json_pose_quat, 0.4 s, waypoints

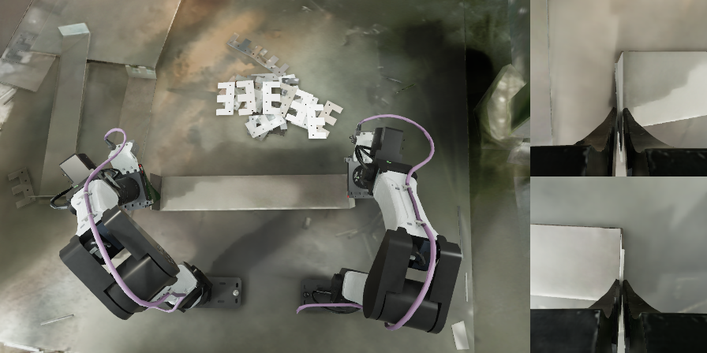R 257 -202 27, 32 9 -94, 5 -100 -8, 2. L 231 301 26, 47 -25 -85, 9 -94 32, 6. Camera 3 21 890, 31 0 -95, 2 -100 1
{"right": {"position": [0.257, -0.202, 0.027], "rotation": [0.042, -0.985, -0.021, -0.163], "gripper": 0.002}, "left": {"position": [0.231, 0.301, 0.026], "rotation": [0.149, 0.957, 0.083, 0.234], "gripper": 0.006}}

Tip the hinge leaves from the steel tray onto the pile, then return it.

{"right": {"position": [0.253, -0.201, 0.026], "rotation": [0.043, -0.988, -0.017, -0.150], "gripper": 0.036}, "left": {"position": [0.229, 0.301, 0.026], "rotation": [0.148, 0.957, 0.084, 0.234], "gripper": 0.036}}
